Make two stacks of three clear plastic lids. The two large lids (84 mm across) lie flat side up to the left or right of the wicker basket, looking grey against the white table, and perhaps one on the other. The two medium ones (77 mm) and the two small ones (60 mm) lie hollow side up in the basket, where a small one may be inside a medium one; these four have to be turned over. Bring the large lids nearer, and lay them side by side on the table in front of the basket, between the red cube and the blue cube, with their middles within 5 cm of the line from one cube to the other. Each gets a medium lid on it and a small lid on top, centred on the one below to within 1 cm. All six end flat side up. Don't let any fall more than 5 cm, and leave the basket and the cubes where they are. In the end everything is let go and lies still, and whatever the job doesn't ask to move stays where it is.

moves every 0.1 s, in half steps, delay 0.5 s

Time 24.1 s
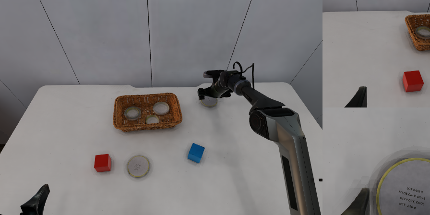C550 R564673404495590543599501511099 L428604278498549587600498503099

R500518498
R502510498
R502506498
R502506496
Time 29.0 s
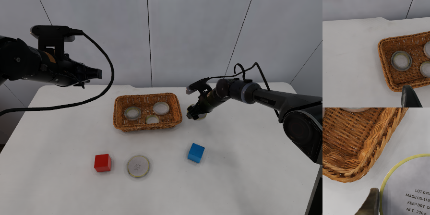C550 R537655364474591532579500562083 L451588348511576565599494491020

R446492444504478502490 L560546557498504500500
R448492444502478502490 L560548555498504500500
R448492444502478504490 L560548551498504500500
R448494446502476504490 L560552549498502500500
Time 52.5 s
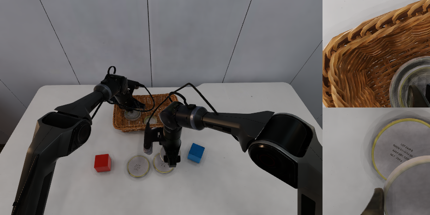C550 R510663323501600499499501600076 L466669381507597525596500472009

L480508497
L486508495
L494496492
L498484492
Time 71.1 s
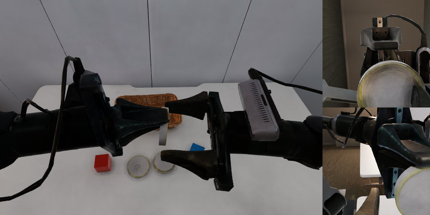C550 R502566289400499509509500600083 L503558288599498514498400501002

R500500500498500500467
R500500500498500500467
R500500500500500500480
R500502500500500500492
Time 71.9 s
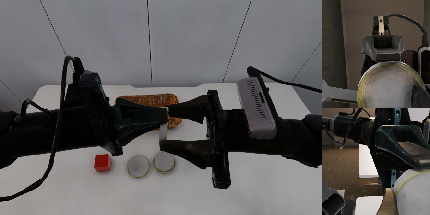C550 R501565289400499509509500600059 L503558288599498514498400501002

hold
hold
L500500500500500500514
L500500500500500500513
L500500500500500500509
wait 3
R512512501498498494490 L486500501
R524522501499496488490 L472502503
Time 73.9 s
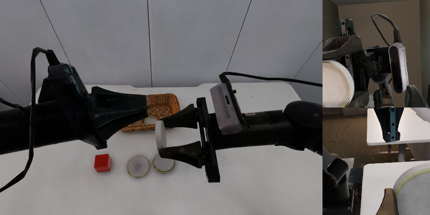C550 R500582293403526501503507600058 L496555291598496520496400497013

R493558512497492470490 L497510512496494502500
R497564514497492468490 L497510512496494502500
R499570518498492464490 L498510510498494502500
R501558516497492470490 L498510508
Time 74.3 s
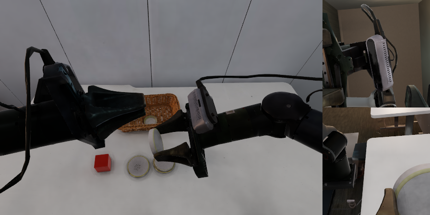C550 R498593296409541495499510599058 L495554292597496523497400496013

R505564518499494468490 L498508504
R507570520500494464490 L500506502
R507560518499494468490
R511564525501496466490
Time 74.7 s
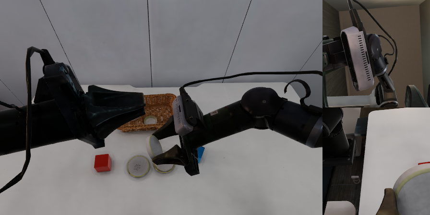C550 R497604298418557490497513599058 L495555292597496524497400496013

R513568527502496464490
R511558525503496468490
R515562527503496466490
R517566531506496464490
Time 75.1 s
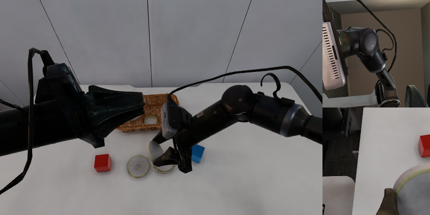C550 R498616301430570487497516599058 L495556293597497525498400497013

R517556529505498468490
R521560533505498466490
R522564537508498464490
R518554535507498468490
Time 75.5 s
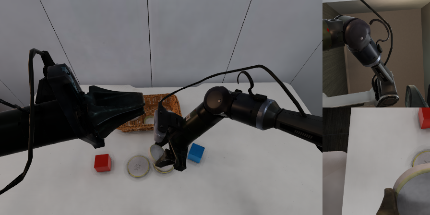C550 R499627305444582485498516599058 L495556293597497525498400497013

R522556539509498466490
R524558543512498464490
R522548539511498468490
R520544537511498470490
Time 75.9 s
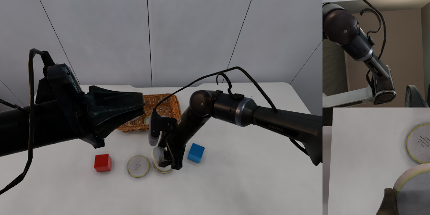C550 R502638310460591486499515599058 L495556293597497525498400497013

R518536535511500474490
R517530533513500477490
R515524529511500480490
R511512523509498486490
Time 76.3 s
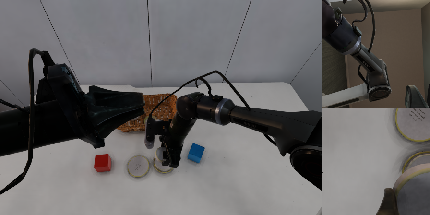C550 R505649315478597489500511599058 L495556293597497525498400497013

R509508520509500488490
R507506518508500490490
R507506518508500490490
R507506518508498490490
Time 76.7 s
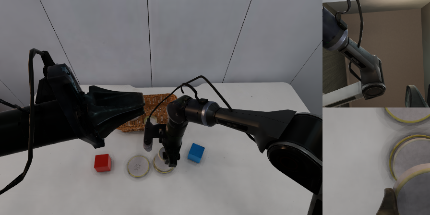C550 R508656319490599493500507600058 L495556293597497525498400497013

R507506520508498490490
R507506520508498490490
R505502518506500492490
R505498512504500494490
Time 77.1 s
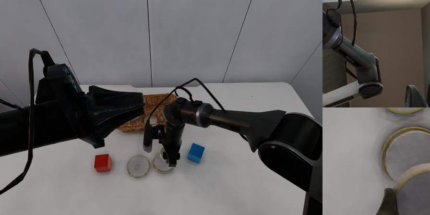C550 R509658321495600495501505600058 L495556293597497525498400497013

R504494510
R504492508
R502492508
R502492508
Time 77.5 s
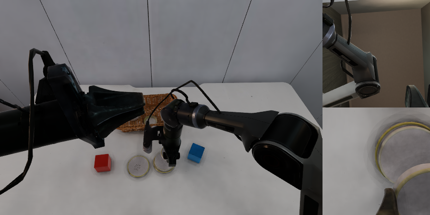C550 R510661323499600498500502600058 L495556293597497525498400497013

R502492506
R502494504
hold
hold
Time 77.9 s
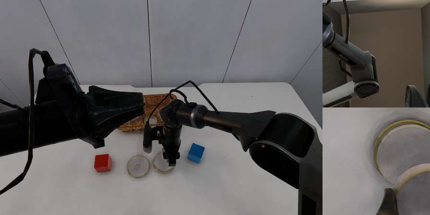C550 R510661323500600498500502600058 L495556293597497525498400497013

hold
hold
R486516493
R476528489
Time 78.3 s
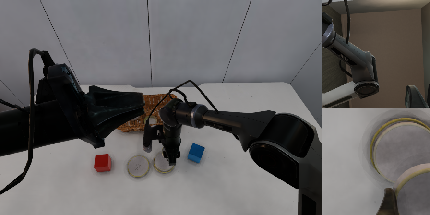C550 R510660324501600499500501600058 L495556293597497525498400497013

R471538487
R470540489
R478530497
R486524501
R492524506
R494524506
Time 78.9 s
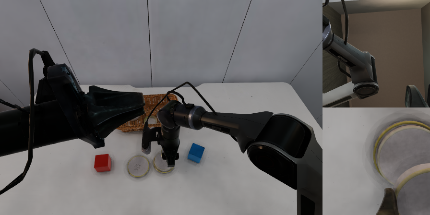C550 R508663322502600498500502600058 L495556293597497525498400497013

R496524504
R498524502
R500526502
R502528500
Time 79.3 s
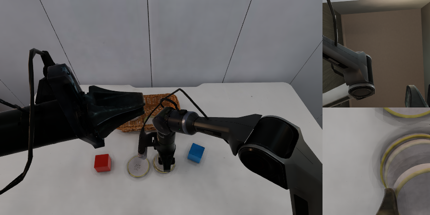C550 R506666321502600498500502600058 L495556293597497525498400497013

R502524500
R504520498
R504514498
R504512498
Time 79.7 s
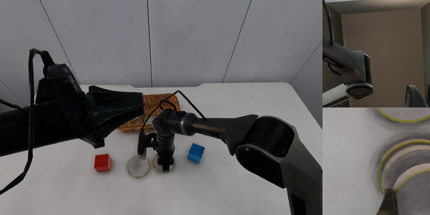C550 R505669322501600499500501600058 L495556293597497525498400497013

R504512498
R504512498
R504510498
R504508500
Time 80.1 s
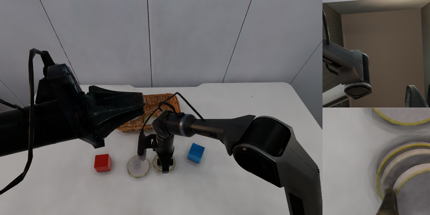C550 R505670322501600499500501600058 L495556293597497525498400497013

R502504500
hold
hold
hold
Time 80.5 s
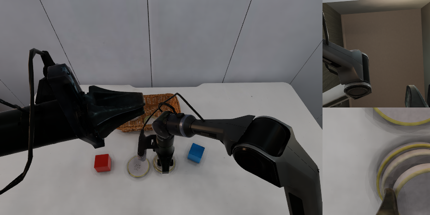C550 R505671321501600499500501600058 L495556293597497525498400497013

R502500502502500500518
R502500502502500500518
R500500502500500500513
hold
hold
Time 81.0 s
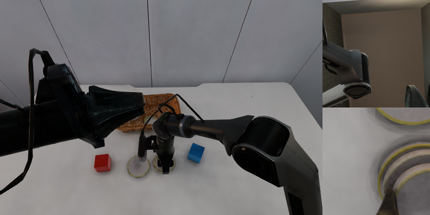C550 R505672321501600499499501600058 L495556293597497525498400497013

hold
hold
R498470500
R496444500
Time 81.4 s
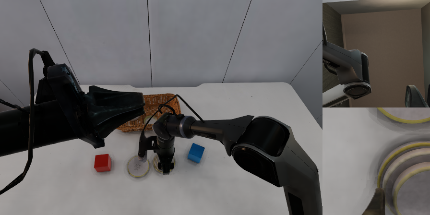C550 R506672321502600499499501600075 L495556293597497525498400497013

R489418516504512506500
R481402531509524512500
R474414547513534519500
R474434555513540521500
R475456559513542523460
R475468561513542523460
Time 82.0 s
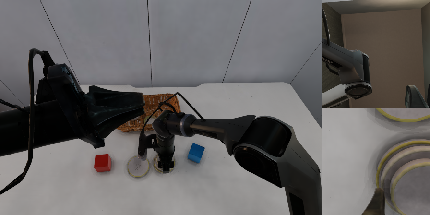C550 R505667322502600500500500600075 L495556293597497525498400497013

R471474563515542525460
R467478567515542527477
R465486567515542525490
R467490567515540523500
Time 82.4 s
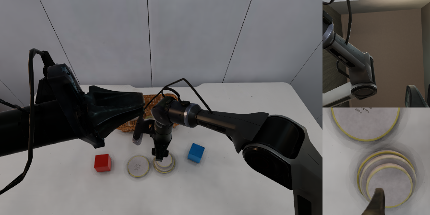C550 R501656330493599508520494598062 L495556293597497525498400497013

R469492569515540523500
R469490569517540525500
R469490571517542523500
R469490573517542523500
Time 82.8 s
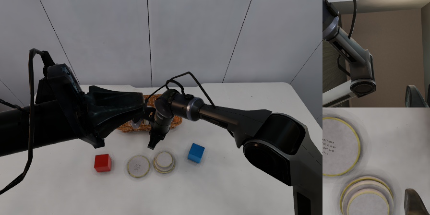C550 R497654340484597517544491589021 L495556293597497525498400497013

R469490571517542523500
R469490571517542523500
R467492569517540523500
R467494565517538523500
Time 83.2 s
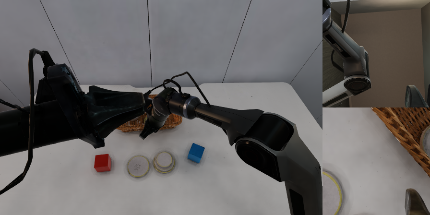C550 R493654350479593529564491576021 L495556293597497525498400497013

R474494543513526517500
R474494535511522517500
R473496529511518515500
R471496529511518515500
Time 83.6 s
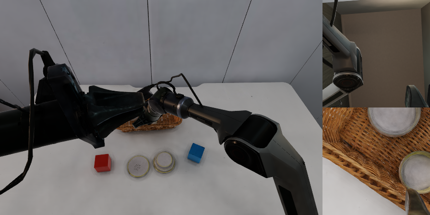C550 R489654362479588542582492557021 L495556293597497525498400497013

R477494521510512510500
R479498513508506508500
R481500511506504508500
R479502511506504508500
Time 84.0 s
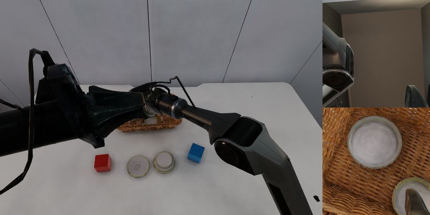C550 R486656369480584550590496543021 L495556293597497525498400497013

R482502509506504506500
R482502509508504506500
R484500509508502506500
R482496505506500504500
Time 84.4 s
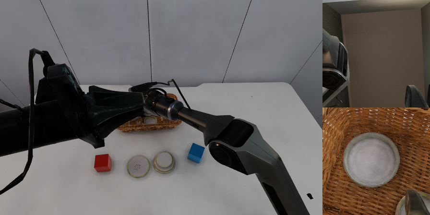C550 R485657372481582554593498536021 L495556293597497525498400497013

R482492501
R484490499
R486490497
R488490497
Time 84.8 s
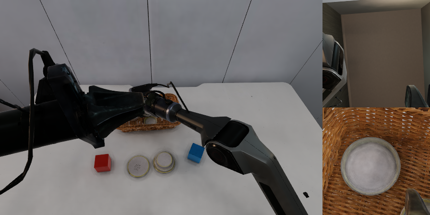C550 R485660374481580556595500532021 L495556293597497525498400497013

R488492497
R490492498
R494494498
hold
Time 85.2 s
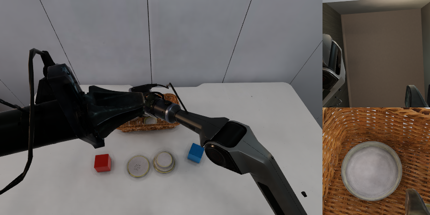C550 R484660374481580557595500532021 L495556293597497525498400497013

hold
hold
R489506520502494502500
R480514539502486500500
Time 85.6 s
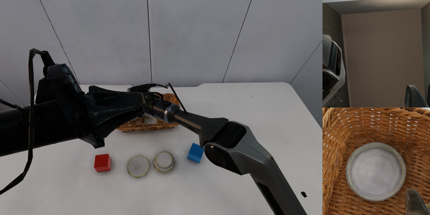C550 R482659374480579557594500533021 L495556293597497525498400497013

R474520553502480500500
R480526551498480498500
R494526536496486498500
R505534518494492498500
R510538506494498498500
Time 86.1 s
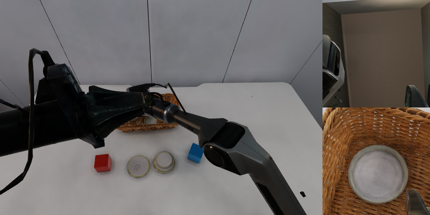C550 R480659376477578559593500536021 L495556293597497525498400497013

R504536500
R504532500
R502520500
R502514502
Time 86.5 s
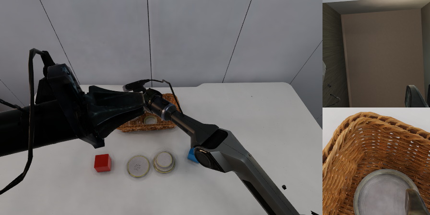C550 R476662383471577557589500545021 L495556293597497525498400497013

R502514504
R502520504
R502524502
R504522502
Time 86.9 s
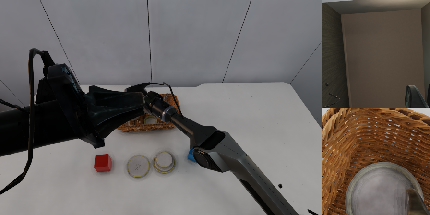C550 R477668383473579555589500545021 L495556293597497525498400497013

R504516502
R506512502
R506510502
R506510502
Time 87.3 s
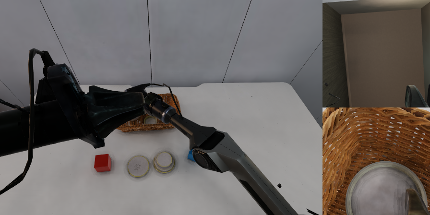C550 R476669383472579555589500545021 L495556293597497525498400497013

R508510502
R506510502
R506508502
R504502502
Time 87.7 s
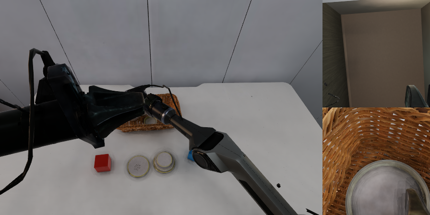C550 R476670383472578555589501545021 L495556293597497525498400497013

hold
hold
hold
hold
R500500500500500500480
